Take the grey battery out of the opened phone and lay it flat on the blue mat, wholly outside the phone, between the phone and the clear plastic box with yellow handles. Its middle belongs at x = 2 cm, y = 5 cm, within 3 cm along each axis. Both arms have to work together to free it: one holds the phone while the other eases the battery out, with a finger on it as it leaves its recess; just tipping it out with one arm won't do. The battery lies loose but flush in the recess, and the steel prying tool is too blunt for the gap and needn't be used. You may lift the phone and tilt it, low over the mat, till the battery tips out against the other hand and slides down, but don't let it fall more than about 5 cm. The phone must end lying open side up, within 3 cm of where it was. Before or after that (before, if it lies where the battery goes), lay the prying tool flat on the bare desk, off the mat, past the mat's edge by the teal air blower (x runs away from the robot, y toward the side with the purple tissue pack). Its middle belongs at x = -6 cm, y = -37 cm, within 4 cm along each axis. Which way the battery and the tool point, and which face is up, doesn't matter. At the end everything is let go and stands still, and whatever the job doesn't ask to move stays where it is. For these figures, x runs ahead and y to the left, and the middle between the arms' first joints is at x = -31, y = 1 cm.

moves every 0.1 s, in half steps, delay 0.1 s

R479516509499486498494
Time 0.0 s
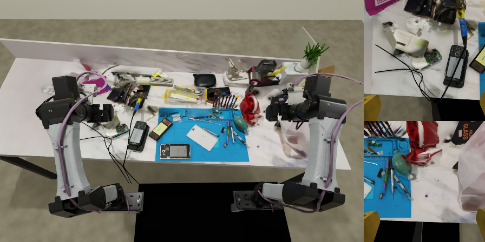C562 R600667346500590544600499502094 L420662342497586550600501504095

R459532519496474498494
R439544529498462497490
R432546536499456496493
R448534534500464497500
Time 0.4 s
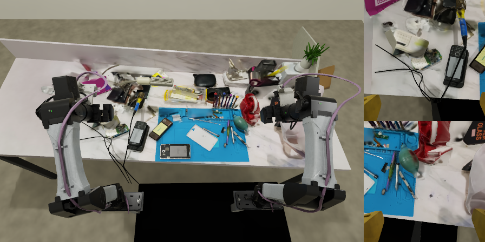C562 R593672347496591541599499513085 L420662342497586550600501504095

R448534537502462499492
R442536539502458499492
R444532532502462499500
R439536532502460499493
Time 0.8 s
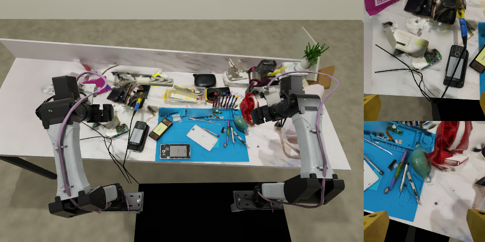C562 R585679351490592537595497532076 L420662342497586550600501504095

R435538534503458500493
R445534529501462502500
R440538533500460500492
R435540534500456500492
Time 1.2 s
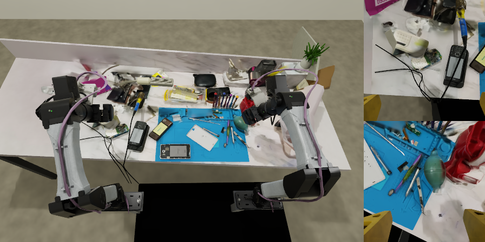C562 R577685356485593534588497548068 L420662342497586550600501504095

R441534528501462502500
R438540527498460501493
R435542527498456501493
R441534525498462501500
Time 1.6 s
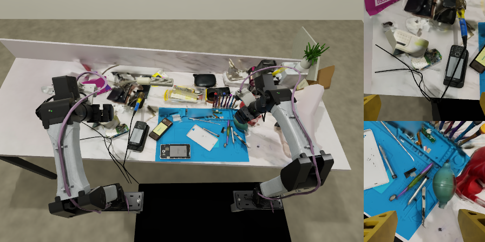C562 R569692360481594529577497563057 L420662342497586550600501504095

R436534528500458503492
R433532531502456503492
R439522529502462503500
R435528530502458503493
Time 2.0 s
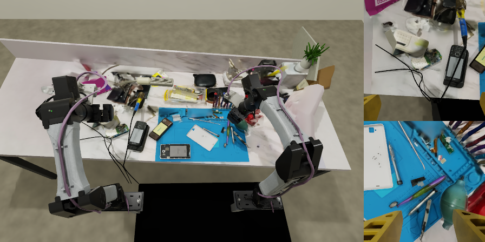C562 R561700363477595521564498577048 L420662342497586550600501504095

R433532531501456504493
R443526528501462504500
R441536525501462504500
R440540523501464504500
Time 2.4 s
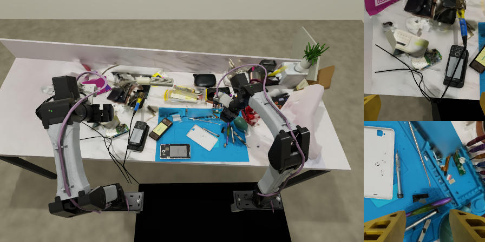C562 R553706367475596515549499587042 L420662342497586550600501504095

R446532521501470504500
R446536521501472504500
R453532518501478504500
R456532518502480506500
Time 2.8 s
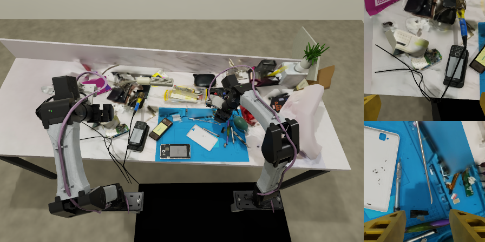C562 R547714370474596511537500593042 L420662342497586550600501504095

R459526516500482507500
R464522512499484506500
R468518511499486506500
R470514507499488506500
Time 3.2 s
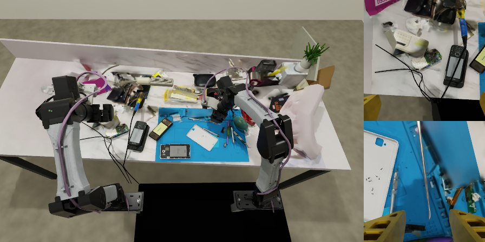C562 R543719372474596509532500595042 L420662342497586550600501504095

R472514506499488506500
R474512505499488506500
R474512505499490506500
R474512505499490506500
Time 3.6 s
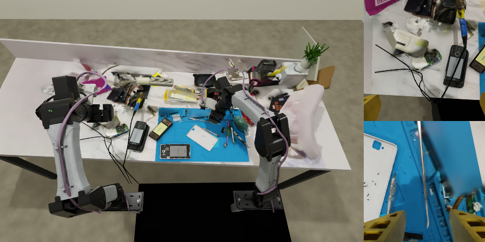C562 R541722373474596508529500596042 L420662342497586550600501504095

R475510504499490506500
R478506501499492506500
R482500499499492506500
R483498500499494506500
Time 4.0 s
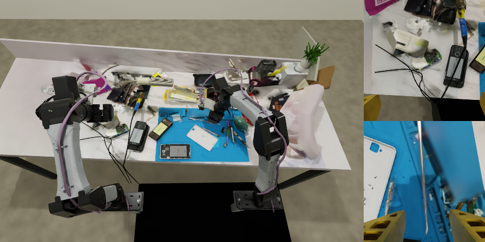C562 R540723374473596508527499596042 L420662342497586550600501504095

R483500498496494505500
R483498498496494505500
R483500498496494505500
R486500495496494505500
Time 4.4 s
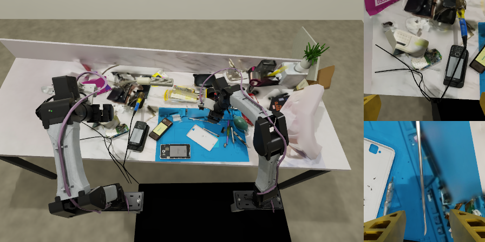C562 R540723374473596509527499596042 L420662342497586550600501504095

R485502494496494505500
R485502494496494505500
R486502495495494504500
R486502495495494504500
R486502495496494505500
R487502492495496504500
R487502492495496504500
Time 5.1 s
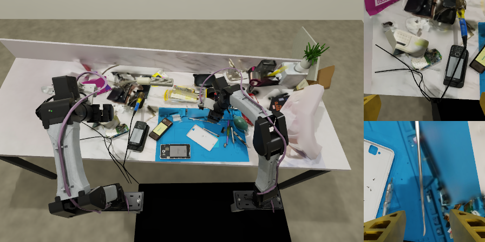C562 R539723375473596509526499596042 L420662342497586550600501504095

R477522493495494504493
R467540493495494504493
R467542493495494504500
R470548490495496504500
R476544491495498504500
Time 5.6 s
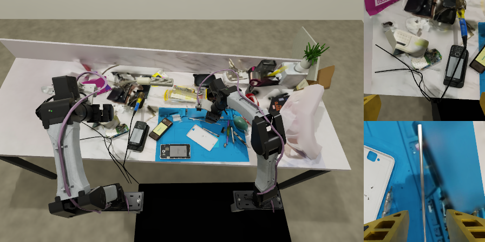C562 R536726375472596509524498597036 L420662342497586550600501504095

R481534495495498504500
R481536495495500504500
R482534493494500502500
R486534491494500502500
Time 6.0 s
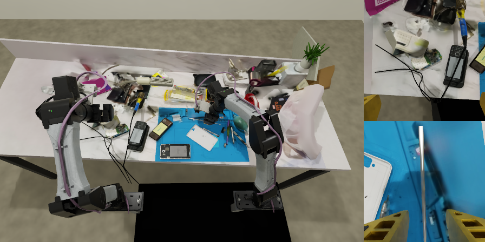C562 R535730375472596509523498597036 L420662342497586550600501504095

R487530490494500502500
R490528490494500502500
R490528490494500502500
R487532490494500502500
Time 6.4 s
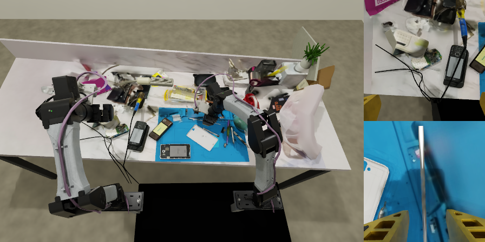C562 R534733375472595509523497597036 L420662342497586550600501504095

R489534488491498502500
R489530488491498502500
R490522487491500502500
R490514490494500502465
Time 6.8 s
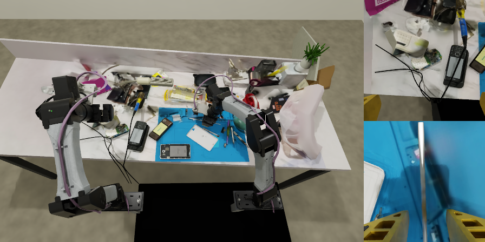C562 R534736375472596509523498597036 L420662342497586550600501504095

R490510490494498502465
R492510489494498502487
R492510489494498502500
R492510489494498502500
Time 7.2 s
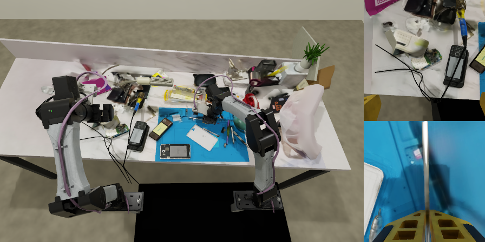C562 R534736375472596509524498597003 L420662342497586550600501504095

R492510489494498502500
R492510489494498502498
R492510489494498502498
R492510489494498502498
R492510489494500502498
R493510490
R493510490
R496510491
R496510491
R496510491
R496510491
R496510491
R496510491
R496510491
R496508491
R497508492
R497508492
R500480490
R504452489
R514424485
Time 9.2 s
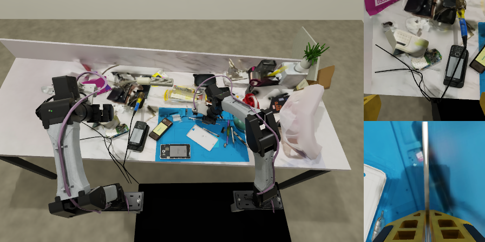C562 R533736374471595507524500597004 L420662342497586550600501504095

R527398492
R528400501507500500498
R545392496513514500498
R565390493514528499498
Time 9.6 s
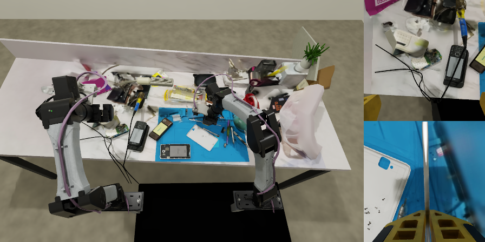C562 R533731370471596500523507597004 L420662342497586550600501504095

R562408496514526499498
R574422492512532499498 L514516499503510498500
R582440486509538496498 L529532495508522497500
R580450482509536496498 L532530496510526497500
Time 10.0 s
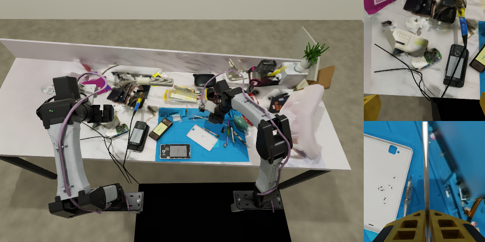C562 R540722367470595505535506593004 L421665341498587549600500503095

R584440489514540495498 L543522500518532497500
R588436491518542494498 L550520507524538495500
R581442494518538494498 L549522508522536496500
R588444494517540492498 L549524508524540495500
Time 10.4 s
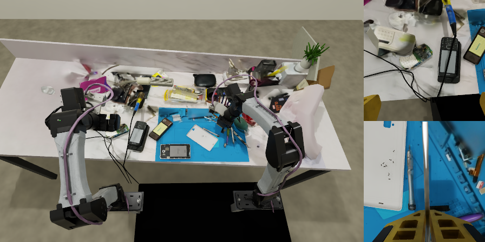C562 R551719361472596507552509585004 L426673339507586550599498489095

R591446491517542492498 L553524510525544493500
R584452492516538491498 L548520511524538495500
R589452488516540491498 L553520510524542495500
R592452486516542491498 L557522509525544493500
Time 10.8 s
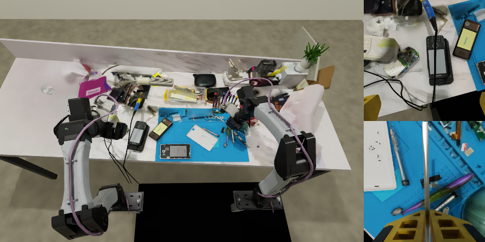C562 R562715358474596513567508574004 L432680338519583553596495473095

R584460484513538490498 L550520507524538495500
R590460482513536490498 L548518507524538495500
R593464477513534490498 L547514509525538493500
R601466468512534489498 L550518507524540492500
